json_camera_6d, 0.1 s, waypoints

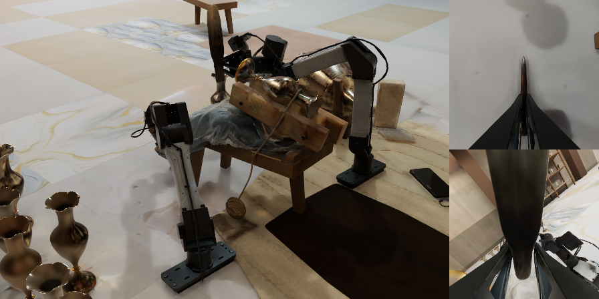R -13 -276 1503, -91 3 -42, -40 19 90, 37. L -163 44 1687, 32 61 72, 77 28 -57, 9. Camera 851, 0 -88 -47
{"right": {"position": [-0.013, -0.276, 1.503], "rotation": [-0.105, -0.982, 0.158, -0.403, 0.187, 0.896], "gripper": 0.037}, "left": {"position": [-0.163, 0.044, 1.687], "rotation": [0.551, -0.742, 0.382, 0.770, 0.277, -0.574], "gripper": 0.009}}

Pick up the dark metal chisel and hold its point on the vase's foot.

{"right": {"position": [-0.013, -0.276, 1.503], "rotation": [-0.103, -0.982, 0.156, -0.405, 0.184, 0.895], "gripper": 0.000}, "left": {"position": [-0.176, 0.007, 1.665], "rotation": [0.589, -0.791, 0.167, 0.688, 0.381, -0.618], "gripper": 0.000}}
